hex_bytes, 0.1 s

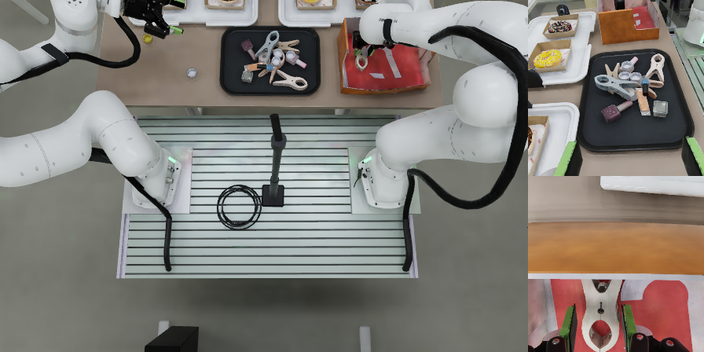R 327 1064 669, -14 99 0, 99 14 4, 44. L -239 893 668, 90 44 -2, -2 0 -100, 88. Camera 1108, -1 98 22, 100 1 0

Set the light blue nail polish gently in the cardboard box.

7EF7BE6BA7F980E7DE7FB800800800800800800000
